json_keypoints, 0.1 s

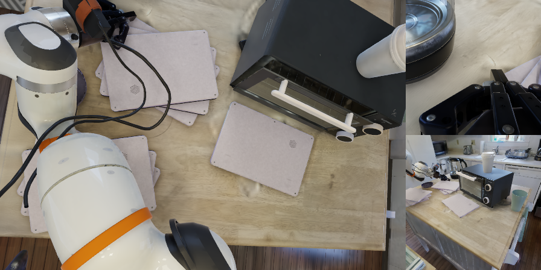R 790 180 24, 47 -74 -48, -85 -53 0, 2. Camera 454 202 735, 7 -26 -96, -3 -97 26
{"arm": {"points": [734.2, 268.9, 81.6, 799.7, 185.7, 24.1, 781.0, 174.0, 24.0]}}

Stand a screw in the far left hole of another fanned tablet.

{"arm": {"points": [734.0, 269.4, 82.7, 804.4, 189.8, 24.3, 775.4, 171.5, 24.3]}}
